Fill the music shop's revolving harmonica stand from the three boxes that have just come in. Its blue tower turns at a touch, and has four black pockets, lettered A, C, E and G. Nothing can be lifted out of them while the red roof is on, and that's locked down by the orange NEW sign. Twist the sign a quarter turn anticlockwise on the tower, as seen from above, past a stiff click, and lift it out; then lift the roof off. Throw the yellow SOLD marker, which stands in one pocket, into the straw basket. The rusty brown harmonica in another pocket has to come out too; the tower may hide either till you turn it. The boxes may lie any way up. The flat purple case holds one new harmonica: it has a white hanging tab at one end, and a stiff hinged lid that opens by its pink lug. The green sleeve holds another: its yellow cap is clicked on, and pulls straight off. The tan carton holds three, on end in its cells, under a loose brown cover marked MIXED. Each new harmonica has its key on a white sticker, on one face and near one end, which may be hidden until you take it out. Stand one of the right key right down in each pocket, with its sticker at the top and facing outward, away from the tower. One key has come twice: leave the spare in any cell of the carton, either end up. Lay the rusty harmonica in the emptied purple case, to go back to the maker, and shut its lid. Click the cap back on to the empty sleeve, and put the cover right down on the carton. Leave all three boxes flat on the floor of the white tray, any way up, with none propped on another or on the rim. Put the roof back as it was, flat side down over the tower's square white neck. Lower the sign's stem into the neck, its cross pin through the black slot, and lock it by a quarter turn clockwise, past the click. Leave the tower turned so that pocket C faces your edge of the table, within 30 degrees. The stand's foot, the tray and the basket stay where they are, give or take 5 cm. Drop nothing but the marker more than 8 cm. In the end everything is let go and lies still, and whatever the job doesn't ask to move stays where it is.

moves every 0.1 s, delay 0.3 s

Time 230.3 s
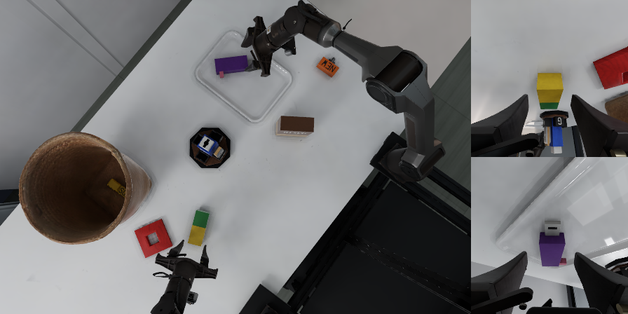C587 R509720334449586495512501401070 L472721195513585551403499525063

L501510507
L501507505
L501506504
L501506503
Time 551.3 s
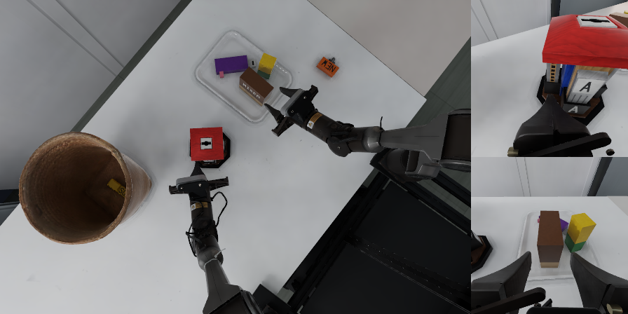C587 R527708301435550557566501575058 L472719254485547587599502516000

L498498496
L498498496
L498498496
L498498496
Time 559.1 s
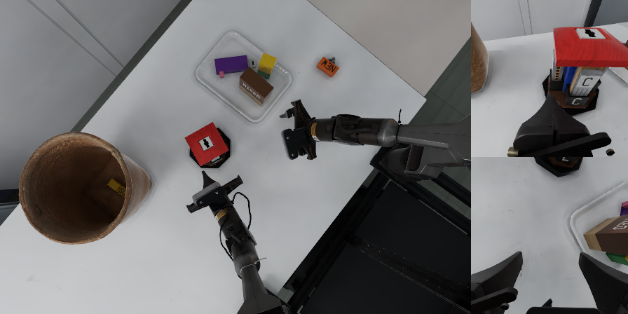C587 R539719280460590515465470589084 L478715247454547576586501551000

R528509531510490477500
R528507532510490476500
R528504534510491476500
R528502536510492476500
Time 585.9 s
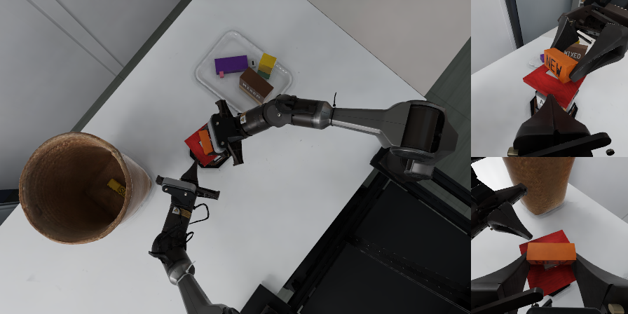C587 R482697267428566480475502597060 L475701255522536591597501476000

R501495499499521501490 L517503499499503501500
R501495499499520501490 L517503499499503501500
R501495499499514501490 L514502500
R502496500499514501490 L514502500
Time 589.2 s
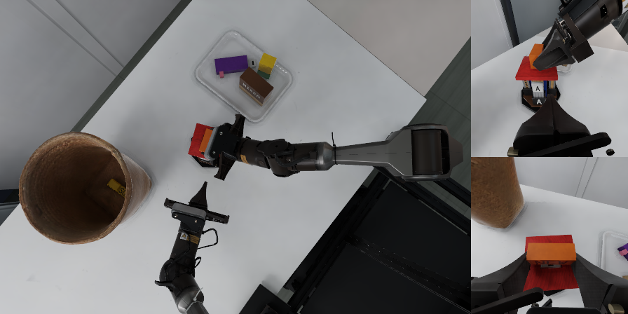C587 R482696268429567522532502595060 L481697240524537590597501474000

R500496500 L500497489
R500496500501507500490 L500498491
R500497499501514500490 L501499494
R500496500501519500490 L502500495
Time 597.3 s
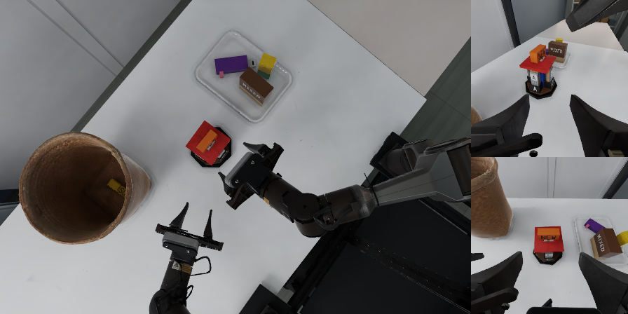C587 R499673255442567546563501578084 L478692225524537590596502473060

done
